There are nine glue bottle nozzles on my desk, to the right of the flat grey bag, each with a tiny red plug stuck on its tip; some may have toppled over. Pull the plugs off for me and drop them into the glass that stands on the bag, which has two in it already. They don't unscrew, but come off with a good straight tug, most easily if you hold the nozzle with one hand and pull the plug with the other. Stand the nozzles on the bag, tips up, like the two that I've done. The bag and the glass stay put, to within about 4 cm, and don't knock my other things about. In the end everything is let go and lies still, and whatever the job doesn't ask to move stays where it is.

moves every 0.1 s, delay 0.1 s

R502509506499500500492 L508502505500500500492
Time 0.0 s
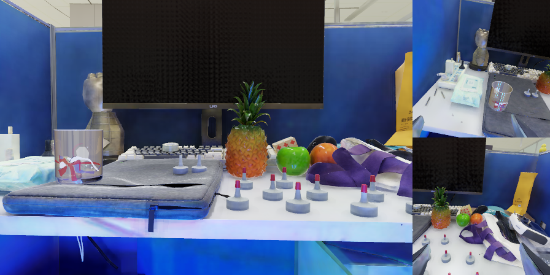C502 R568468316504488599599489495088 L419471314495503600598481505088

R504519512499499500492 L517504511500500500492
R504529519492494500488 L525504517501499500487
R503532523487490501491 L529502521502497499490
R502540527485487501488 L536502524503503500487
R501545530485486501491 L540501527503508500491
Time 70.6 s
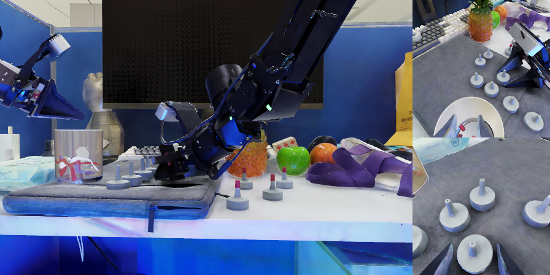C502 R481521381433549556564500577043 L446495377573542554560498420021

R513484492499500499500 L500481491
R522473484499495499500 L516477485501501499500
R527462480501490500500 L531479481501503498500
R537464473502488501500 L547489479502507494500
R544472465501487501500 L552495481503510492500
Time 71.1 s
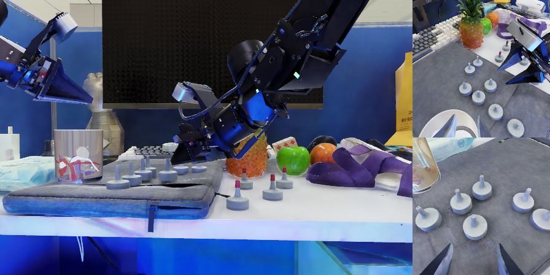C502 R491512375431551551560501580043 L453488371576540551557498418021

R548485462500487500505 L555499483504512490500
R549491461501487500505 L556499483505513489500
R541503464501486501500 L556502485504512489500
R533512468502485502500 L557501487504512490500
R514519479502485502500 L553500490505513489500
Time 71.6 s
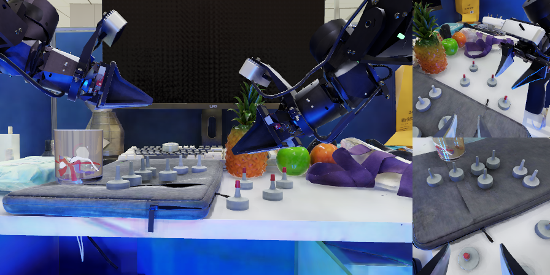C502 R515510357422551537544502590048 L483490362590525536538496408021

R499519489502486502500 L549500492505513489500
R494511495502490501500 L539497497505512489500
R496501498502495501500 L531494500506512489500
R497495499501497502500 L516494500504508493500
R498496499501498502500 L505495499502503496500
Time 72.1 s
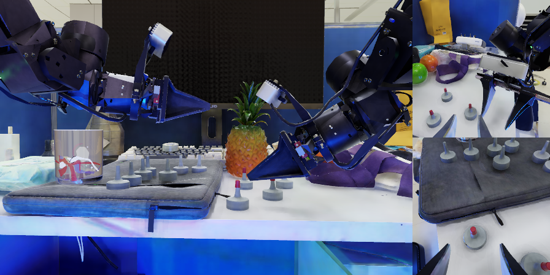C502 R516516355419551529534501594048 L500491361598510520520498402021

R498496498 L501495499
R498496498 L500497499
R498497498
R498497498
R498497498
R498497498
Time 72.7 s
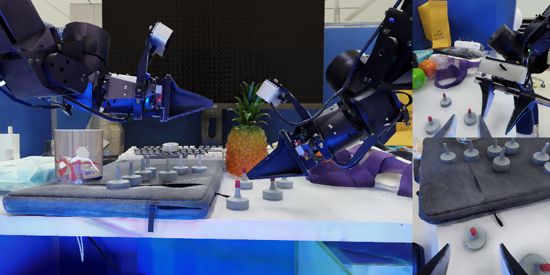C502 R516515355419551529534501594048 L501490361598508520520498402021

R498497498
R499497498
R499498499
hold
hold
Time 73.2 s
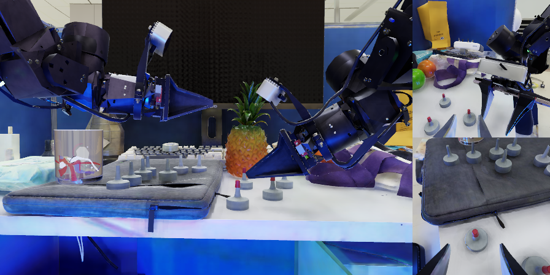C502 R515515355418550528533501594048 L501490361598507519520498402021

R494510501
R489521503
R488528503
R491527504
R494520505
R496516504
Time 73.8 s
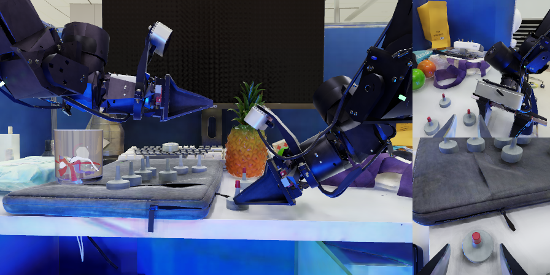C502 R511525355417549527531501595048 L501490361598507519519498402021

R498508504
R500505502
R502505501498501499460
R502505501498501498460
R501506500498501498467
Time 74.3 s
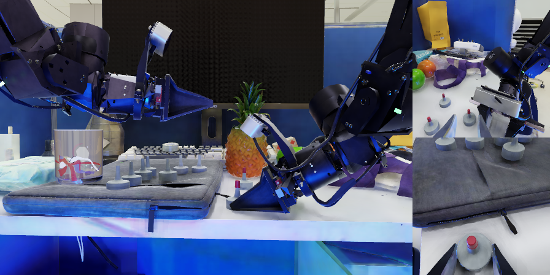C502 R509527356416548527531500595033 L501490361598507519519498402021

R502506500498502498469
R504493500498502498469
R505481500498501498469
R505462501
R504450503
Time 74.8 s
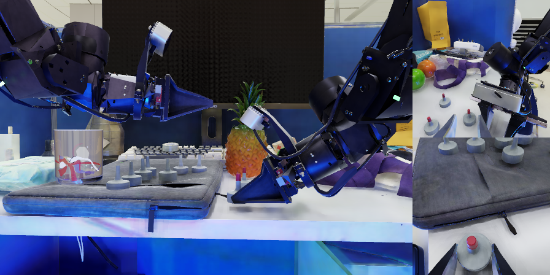C502 R510520356417549526531501595032 L501490361598507519519498402021

R500447507500499500490
R495451509
R491465510
R488475511498499499490
R492489506
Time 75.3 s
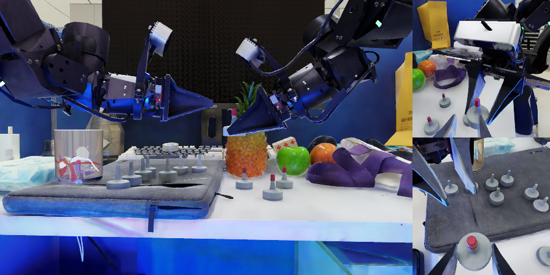C502 R508499361417548526530499595032 L501490361598507519519498402021

R499500502
R502504500
R502502501
R502501502
R502501502
